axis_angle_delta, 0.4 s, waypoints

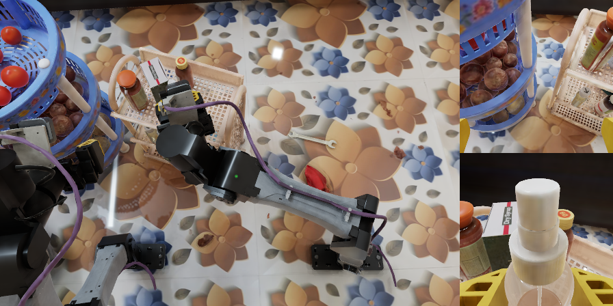R 298 132 397, 93 30 -21, 31 -95 3, 39. L 179 333 424, 83 10 -56, 13 -99 2, 93. Camera -26 23 987, 33 0 -94, 0 -100 0

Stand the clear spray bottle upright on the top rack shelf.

right position: 0.4 -0.4 0.3; rotation: 0.70 -0.31 -0.64 1.5; gripper: 3.4
left position: 0.0 0.0 0.0; rotation: -0.04 0.47 -0.88 0.1; gripper: 9.3
